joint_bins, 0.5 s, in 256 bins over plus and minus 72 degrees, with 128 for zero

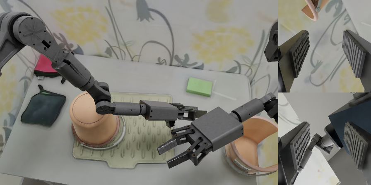R joints 10 86 -77 -98 -116 91 25, 196 -89 329, -60 79 -5, -71 -51 48, 42. L joints -19 93 47 -93 43 47 -40, 397 -186 201, 27 -90 -34, 56 43 -71, 41. Camera 18 -46 941, 49 8 -87, 16 -99 0

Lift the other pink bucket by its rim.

131 128 124 112 143 135 188 140 163 144 116 161 167 138 67 139
